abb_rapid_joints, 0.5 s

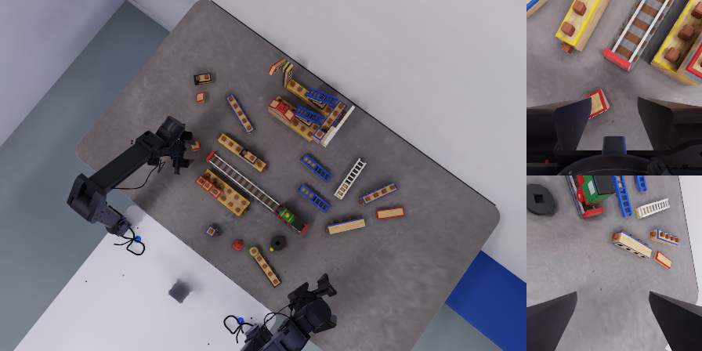R joints -14 53 48 -44 -12 97, 271 -329 183, 65 7 -76, 74 -31 60, 76. L joints -1 97 63 -39 16 -122, 358 255 70, 27 -29 -92, -85 -51 -9, 48. Camera 296 -116 1526, 10 9 -99, 61 -79 -1
T_ROB_R: MoveAbsJ [-14.4,53.3,47.7,-44.0,-12.0,97.4], vmax, fine, tool0;
T_ROB_R: g_MoveTo 76.0;
T_ROB_L: MoveAbsJ [-1.4,96.7,62.8,-38.7,16.2,-122.0], vmax, fine, tool0;
T_ROB_L: g_MoveTo 48.2;

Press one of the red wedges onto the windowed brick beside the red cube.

T_ROB_L: MoveAbsJ [1.7,95.2,57.8,-29.5,17.3,-137.4], vmax, fine, tool0;
T_ROB_L: g_MoveTo 48.0;
